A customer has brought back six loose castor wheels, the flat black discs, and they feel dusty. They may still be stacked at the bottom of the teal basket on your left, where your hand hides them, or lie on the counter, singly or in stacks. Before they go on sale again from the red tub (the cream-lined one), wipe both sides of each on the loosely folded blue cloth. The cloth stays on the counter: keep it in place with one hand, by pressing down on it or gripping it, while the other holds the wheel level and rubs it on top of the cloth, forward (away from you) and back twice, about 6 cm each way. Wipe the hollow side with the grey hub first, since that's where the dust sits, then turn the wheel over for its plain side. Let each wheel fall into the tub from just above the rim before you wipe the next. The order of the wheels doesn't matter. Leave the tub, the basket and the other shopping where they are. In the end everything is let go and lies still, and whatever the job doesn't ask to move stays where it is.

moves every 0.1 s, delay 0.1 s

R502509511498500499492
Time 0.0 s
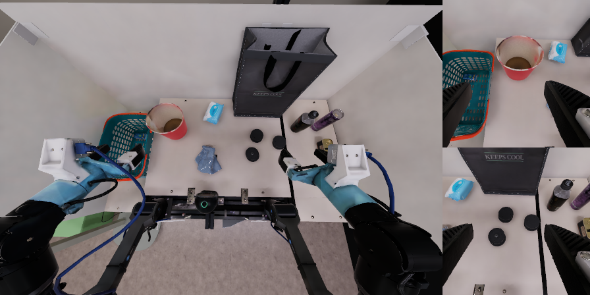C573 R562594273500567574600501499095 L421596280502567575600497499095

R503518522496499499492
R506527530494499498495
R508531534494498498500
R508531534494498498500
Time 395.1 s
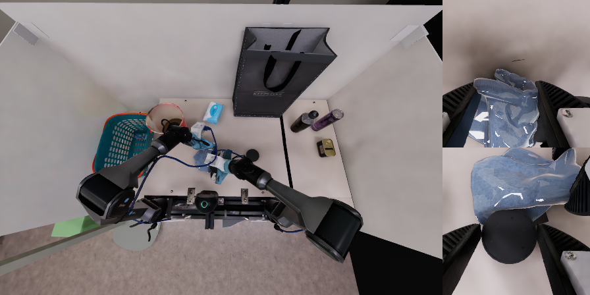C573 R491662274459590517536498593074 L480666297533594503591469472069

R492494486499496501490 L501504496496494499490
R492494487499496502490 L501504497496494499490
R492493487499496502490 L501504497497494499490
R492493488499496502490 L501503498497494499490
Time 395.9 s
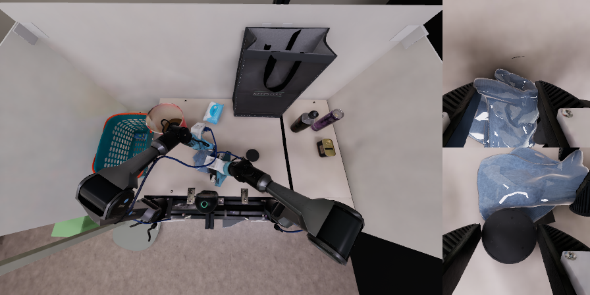C573 R490662271458590516534499594074 L479666296533594502590469470069

R495495495 L502503500497492499490
R495495495 L502503500497492499490
R496496497 L502503500497492499490
R498497502 L502503501497492499490
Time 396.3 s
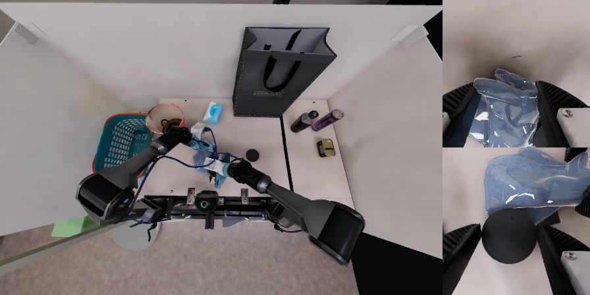C573 R489661269458590514531500595074 L479666295532595502591470470069

R499498506 L502503500497492499490
R500499507 L502503500497492499490
R500499507 L502503501497492499490
R500499506 L502503501497492499490
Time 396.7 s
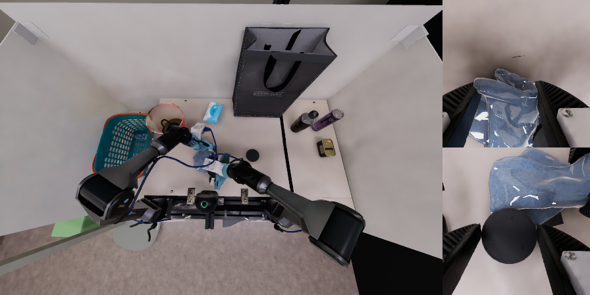C573 R489661268458590513531501595074 L479666295532595502591470471069

R500499506 L502503500497492499490
R500499506 L502503500497492499490
R499499505 L502503501497493499490
R499499505 L502503501497493499490
R499499504 L502503500498493499490
R502489504 L502503500498493499490
R504478503 L502503500497493499490
R504471502 L503503499498491499490
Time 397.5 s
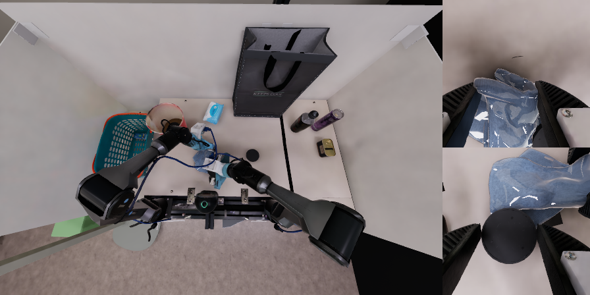C573 R488658270457589514532500595074 L479666296533594502591469473069

R505470498 L504503498498491499490
R509475494 L504503496499492499490
R510478492498499496490 L504503495499492500490
R510480492498499496490 L503503495499495500490
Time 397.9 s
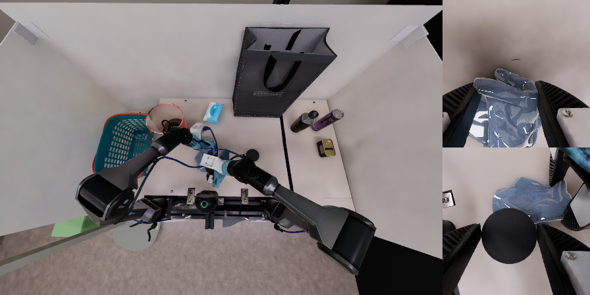C573 R487648271455588516533500595074 L481666296533594505593468482069

R510481493498499496490 L502503495499497500490
R506482492495502499490 L501503495499499500526
R502482491492506502490 L500503495499499500526
R498482490488510506490 L500502496499499500520
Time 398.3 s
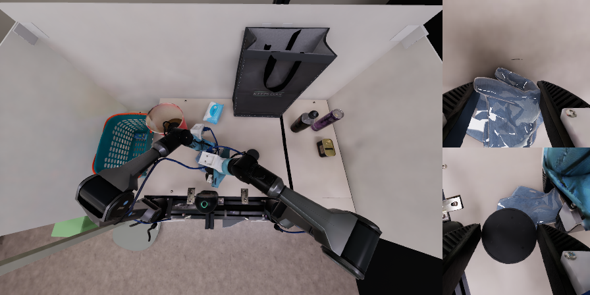C573 R486640271454587516535502594074 L481669293532595502594469485090

R494481489485513509490 L502493504
R490480490483514511490 L499484505503499499500
R489480490482514512490 L495475504
R488479492482514513490 L491464503503500499500
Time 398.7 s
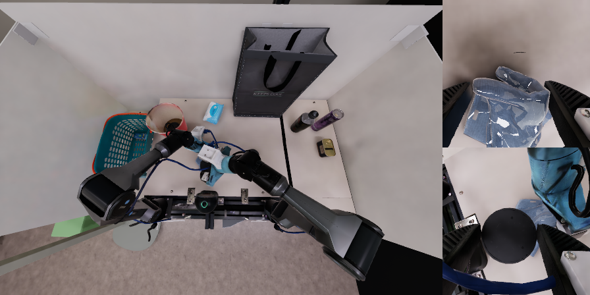C573 R482634271444582512548520585074 L480668292531595501594469486094

R488479493482513512490 L488454506504500498500
R488477494482513512490 L488446510507499493500
R488476495481513512490 L487443512509498489500
R489477496480512512490 L489439512512497483500
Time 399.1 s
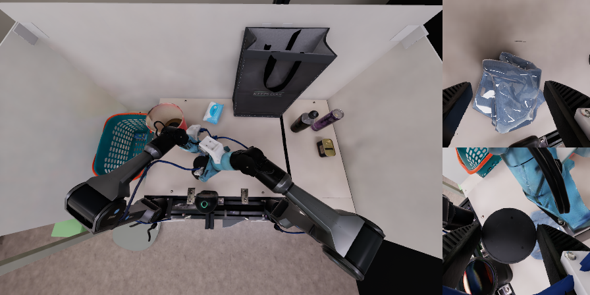C573 R477625272433574509556542571074 L476657290534594500593466487094

R490477496480511512490 L493437511513497480500
R490477497480511512490 L496435510514496478500
R490477497480510512490 L497435509515495478500
R491476498479509512490 L498433510517494478500
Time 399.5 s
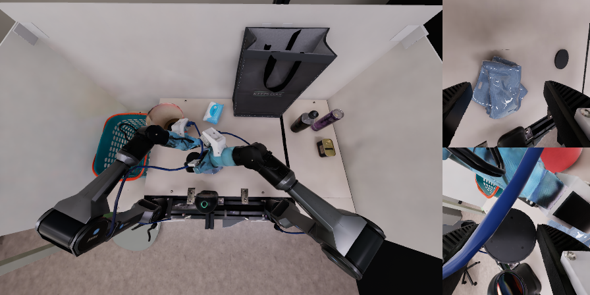C573 R473616274423563509557563552074 L475640292554584511584447488094

R492475498479508513490 L498431511518494478500
R493474498479507513490 L496429511519494478500
R494473498480507513490 L495427511520493479500
R496471498480506513490 L493424510521493480500
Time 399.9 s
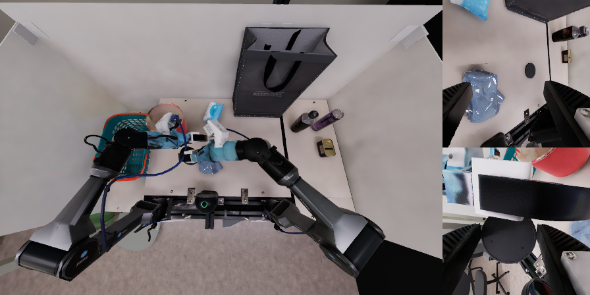C573 R470606277414551508551580531074 L475621295570566527570430486094

R497471498480506514490 L492423509521492481500
R499470498480506515490 L489422507522492482500
R500468498480506515490 L488420506523492482500
R502465499480505516490 L486419502524493483500
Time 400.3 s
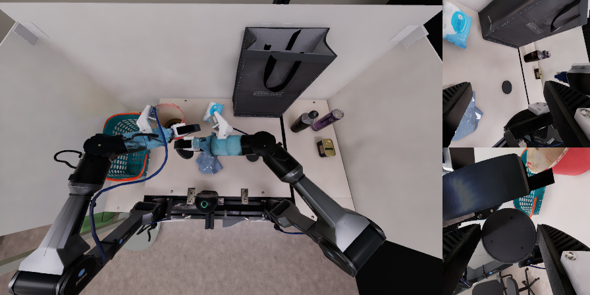C573 R469597281408538510538592509074 L473601298579544544556420479094

R504462500481505517490 L484419498524493484500
R506459502482504518490 L483422492525493485500
R507456503483504518490 L483424487525493486500
R507453505483503519490 L484435481524494487500
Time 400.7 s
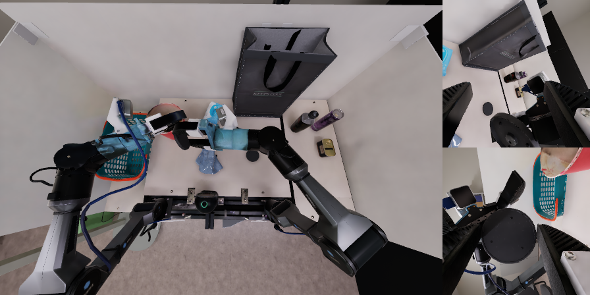C573 R470586286404522516520597487074 L468579298580518557543416467094

R506452506483502520490 L485446477523494488500
R504461505487500516490 L490464478518496492500
R501474499491497511490 L493475484514497496500
R498486496493496506490 L495482488511497498500
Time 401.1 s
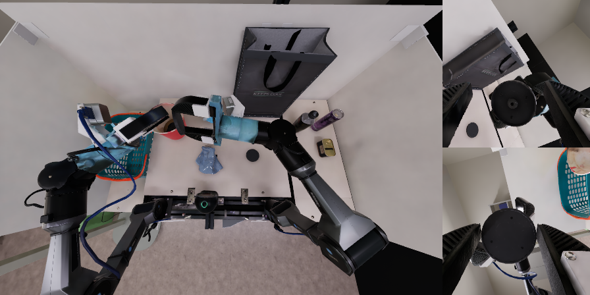C573 R472572291402505521500597474074 L465569294578499562534417456094

R498493494495495504490 L496485490510497499500
R498494493495495503490 L497486490509497500500
R498494493496496503490 L496486491509497500500
R498494493496496503490 L496486491509497500500
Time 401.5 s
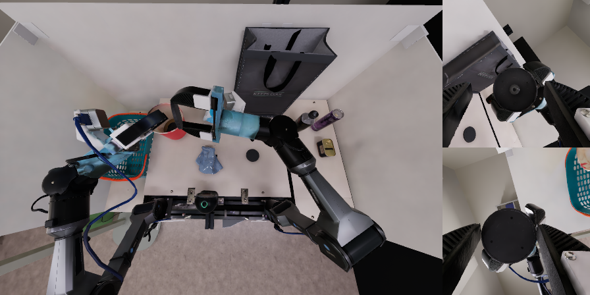C573 R472569293402502521496595470074 L464568292578496563533418453094

R498494493496496503490 L496486492508497500500
R498497493497496502490 L497486492508498500500
R498500492498496501490 L498486493507498501500
R498501492499496501490 L498487494506498501500
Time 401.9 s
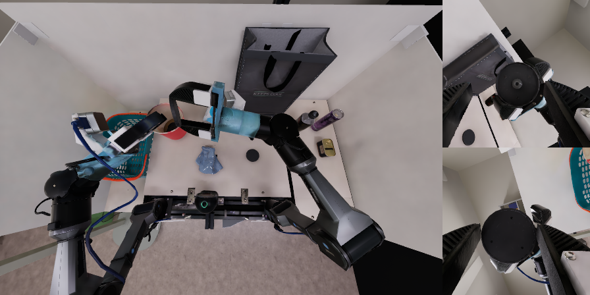C573 R471567293402500521493594468074 L464568291577493563532418452094

R498502491499496501490 L498487494506498501500
R498502491499496500490 L498488495506499501500
R498503491499496500490 L498488495506499502500
R498503492499496500490 L499489496505499501500
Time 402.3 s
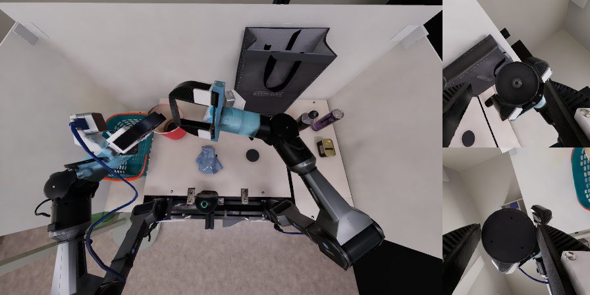C573 R471567293402499521493594468074 L463567291577492564533419451094

R499503493499496500490 L500491496504499501500
R499503495 L500494498
R500503498 L499497500
R500502501 L499499501
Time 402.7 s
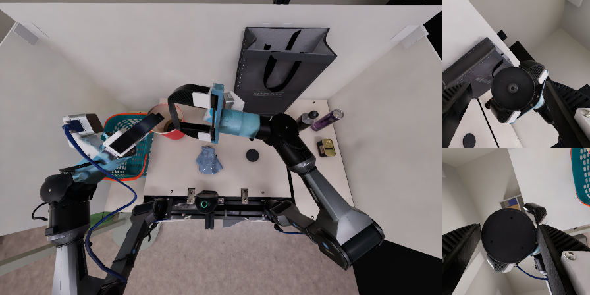C573 R471567291401500517494594467074 L463565289577490564534422448094

hold
hold
hold
hold
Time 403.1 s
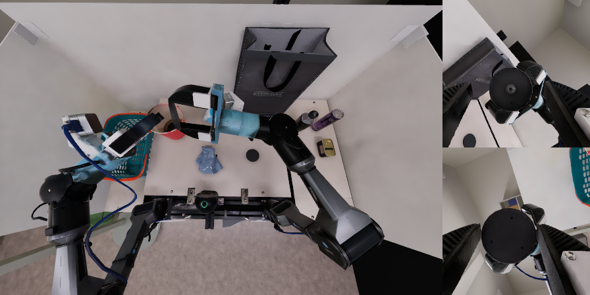C573 R471568291401500517494594466074 L463565289577490564534422448094

hold
R500499499501500500490 L506500503
R500499499502499500490 L511500504
L511500505
L509501506
L508503506
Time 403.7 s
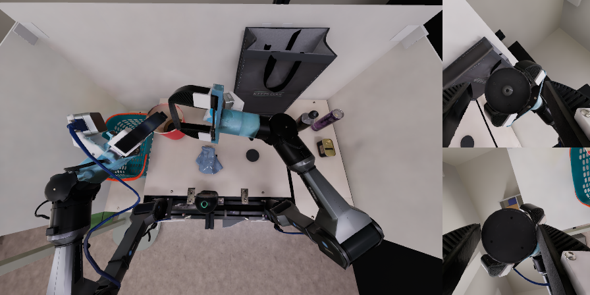C573 R471568291401500516494594467074 L467564290577490563533422447094

L508503506
L506503505
L506504505
L507504505
